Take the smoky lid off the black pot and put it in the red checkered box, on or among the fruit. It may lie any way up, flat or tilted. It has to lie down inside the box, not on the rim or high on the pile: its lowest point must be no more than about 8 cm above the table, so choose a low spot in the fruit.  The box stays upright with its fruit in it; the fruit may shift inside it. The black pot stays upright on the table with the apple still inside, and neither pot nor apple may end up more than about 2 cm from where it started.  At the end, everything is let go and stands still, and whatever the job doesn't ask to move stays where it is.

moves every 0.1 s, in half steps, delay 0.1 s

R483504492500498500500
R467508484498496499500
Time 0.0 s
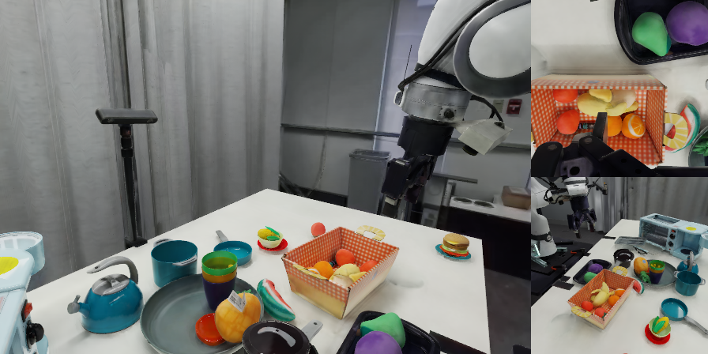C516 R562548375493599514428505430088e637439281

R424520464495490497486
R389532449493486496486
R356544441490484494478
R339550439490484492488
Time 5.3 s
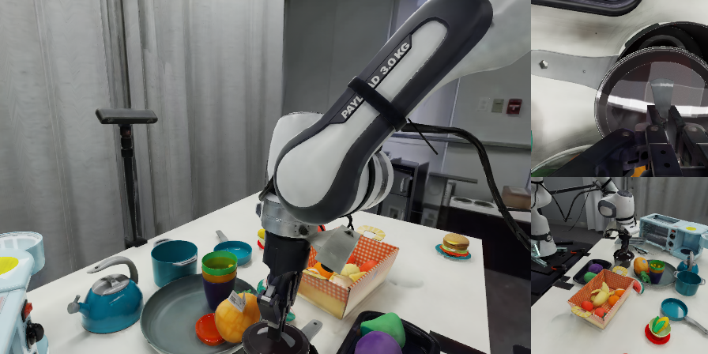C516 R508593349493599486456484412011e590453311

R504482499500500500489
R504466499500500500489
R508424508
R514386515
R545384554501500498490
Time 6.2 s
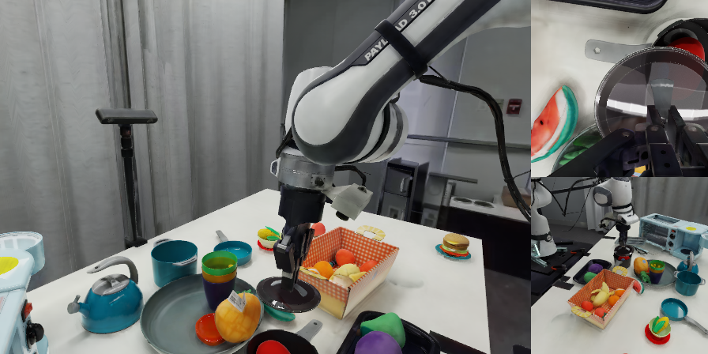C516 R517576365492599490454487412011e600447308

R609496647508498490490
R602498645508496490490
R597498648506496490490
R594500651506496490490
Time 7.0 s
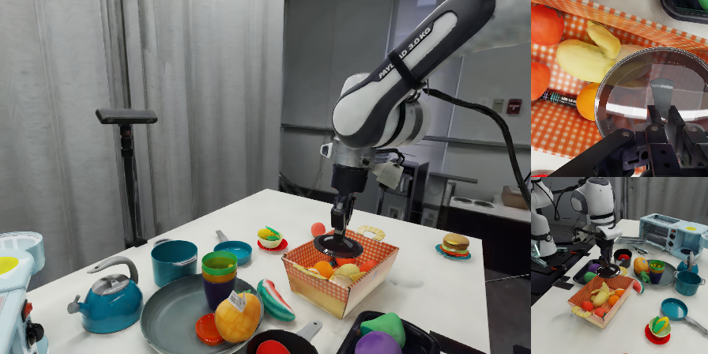C516 R548577407496600499454497411011e603451320

R580502636502498491490
R559502606500498492490
R544500581498496492490
R524498552496496493490
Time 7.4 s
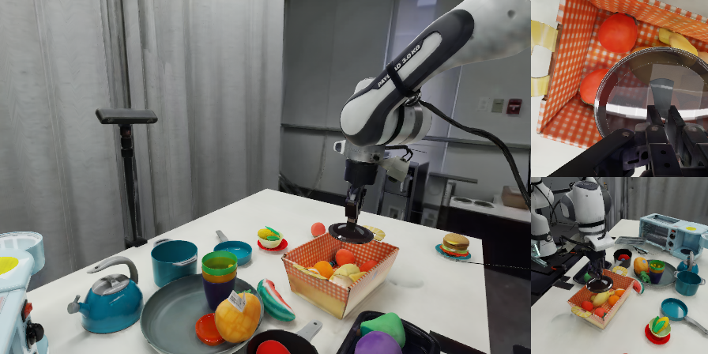C516 R559578423497600501454500411011e603454326

R512496530497496495490
R507494519497498495490
R506494513497498495490
R507492511497498495490
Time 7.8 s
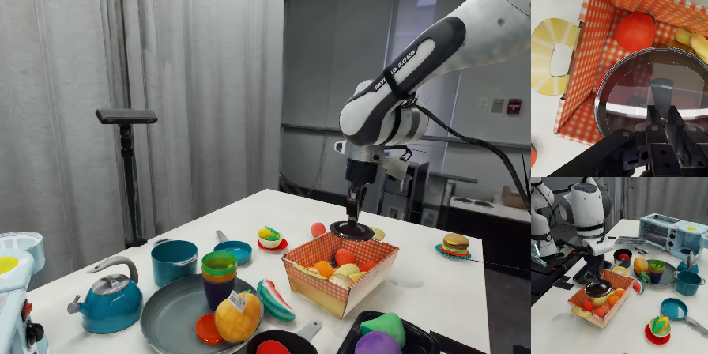C516 R559578426498600501455500411011e603456329

R507492511
R507494511
R506498509
R506500507
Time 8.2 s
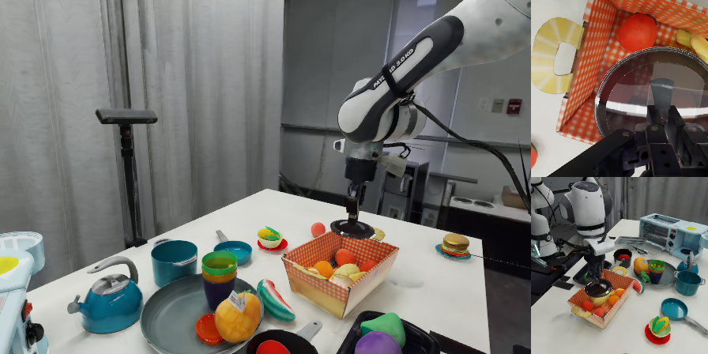C516 R560577427499600500455500411011e603456329

R502502501
hold
hold
hold
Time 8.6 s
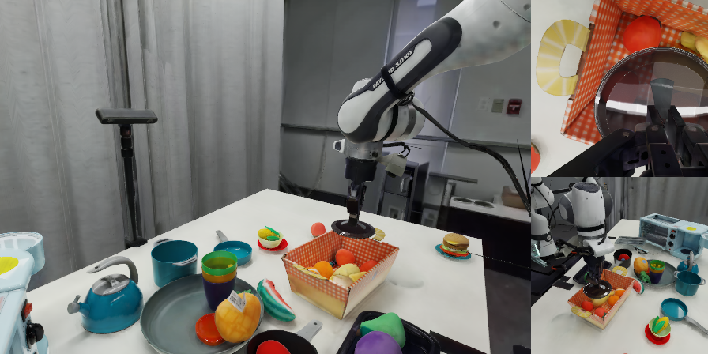C516 R560578427500600500456500410011e602457330

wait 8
R501510498
R503520495
R504550491
R505576488
R504594493
R501598498
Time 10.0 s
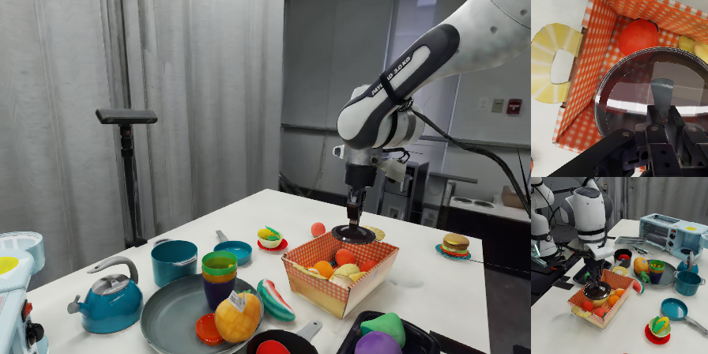C516 R561584425501600499456499410011e601459332

R501586502
R499572504
R497552505503502503490
R495536505503502505490
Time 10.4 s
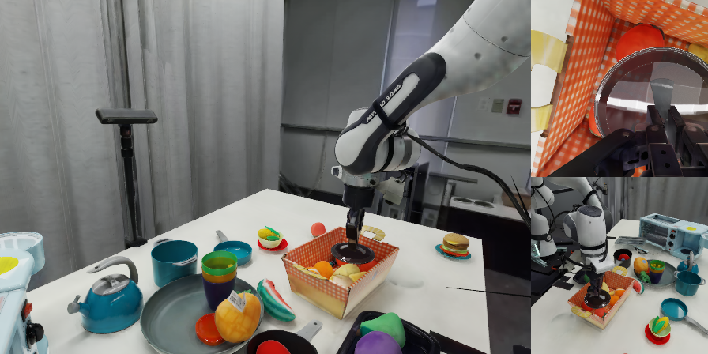C516 R561595425502600499456500410011e599462335

R495522505503502505490
R495512505503504505490
R497510505503504505534
R497510505503504505534
